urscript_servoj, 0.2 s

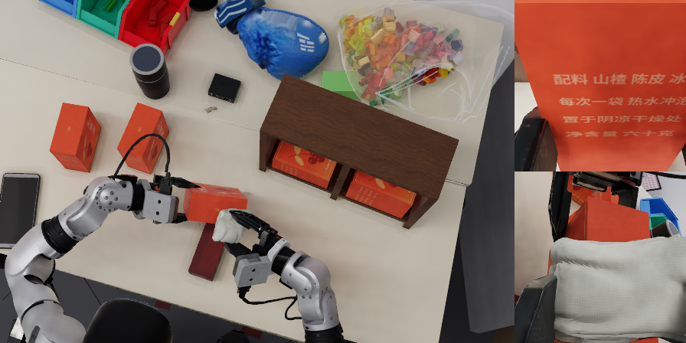R joints -30 -57 8 -14 20 -12 53, 280 -58 191, 29 93 -24, 67 -1 75, 57. L joints -50 50 -27 -11 -20 26 -54, 320 31 128, 32 -80 -51, -91 -11 -40, 49. Camera 42 -174 1392, 28 8 -96, 30 -95 0
servoj([-0.5234, -0.9895, 0.1408, -0.2493, 0.3565, -0.2076, 0.9284]) # right
rq_move(79) # right
servoj([-0.8680, 0.8813, -0.4795, -0.1994, -0.3525, 0.4518, -0.9403]) # left
rq_move(103) # left

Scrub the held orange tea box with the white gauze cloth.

servoj([-0.5425, -1.0120, 0.1445, -0.2035, 0.3942, -0.1827, 0.9828]) # right
rq_move(203) # right
servoj([-0.8472, 0.8781, -0.5055, -0.2038, -0.2507, 0.3266, -0.8900]) # left
rq_move(235) # left
